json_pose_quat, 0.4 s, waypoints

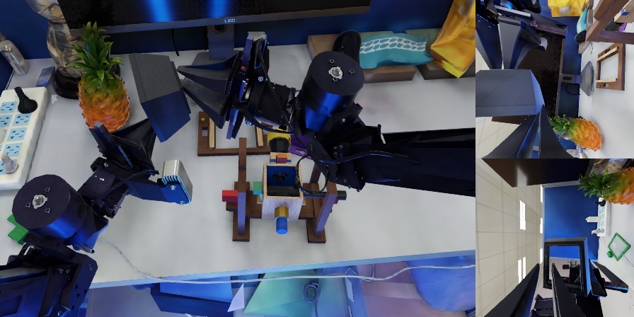R 452 -41 284, 49 86 15, 3 16 -99, 19. L 453 15 213, 75 -65 13, 6 -14 -99, 3. Camera 71 -12 607, 59 -15 -80, -25 -97 0
{"right": {"position": [0.452, -0.041, 0.284], "rotation": [0.739, -0.625, 0.183, -0.172], "gripper": 0.019}, "left": {"position": [0.453, 0.015, 0.213], "rotation": [0.290, -0.295, 0.590, -0.694], "gripper": 0.003}}

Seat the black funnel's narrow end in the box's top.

{"right": {"position": [0.443, -0.123, 0.332], "rotation": [0.737, -0.625, 0.182, -0.185]}, "left": {"position": [0.453, 0.015, 0.214], "rotation": [0.290, -0.294, 0.589, -0.695], "gripper": 0.000}}
